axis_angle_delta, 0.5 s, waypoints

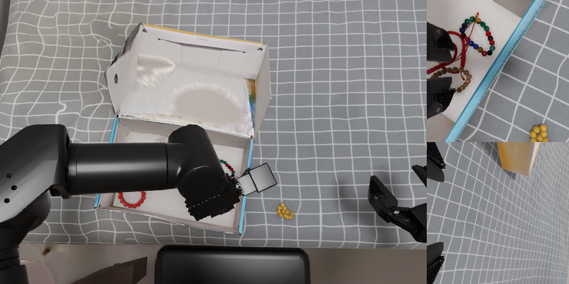R 372 -345 188, 79 19 -59, 25 -97 2, 82. L 319 35 58, 6 0 -100, -92 -40 -5, 21. Camera 292 9 856, 20 5 -98, 1 -100 -5

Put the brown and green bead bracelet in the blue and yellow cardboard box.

left position: 0.0 0.2 -3.0; rotation: 0.36 0.56 0.74 0.6; gripper: 2.2
